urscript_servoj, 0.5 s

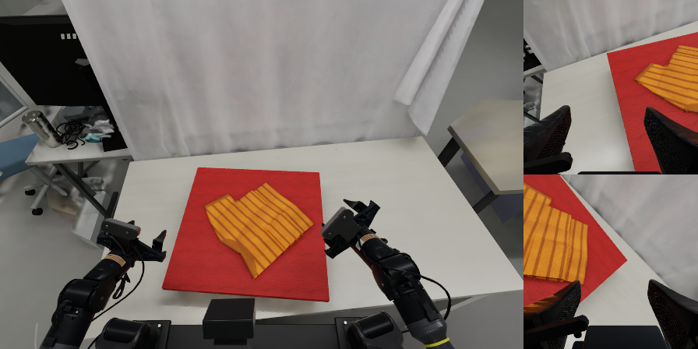R joints 17 40 -37 -2 33 -37, 241 -232 289, 84 22 -50, 51 -66 56, 77. L joints -9 34 -29 1 31 12, 223 269 261, 86 -11 -49, -24 -95 -20, 82. Camera -100 -50 889, 63 1 -78, -1 -100 -3
servoj([0.2954, 0.6999, -0.6530, -0.0425, 0.5698, -0.6407]) # right
rq_move(58) # right
servoj([-0.1491, 0.5847, -0.5129, 0.0205, 0.5425, 0.2051]) # left
rq_move(45) # left

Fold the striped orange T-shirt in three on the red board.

servoj([0.3330, 1.0278, -0.9760, -0.0089, 0.7166, -0.8813]) # right
rq_move(78) # right
servoj([-0.1737, 0.8657, -0.7440, -0.0379, 0.6475, 0.3439]) # left
rq_move(65) # left
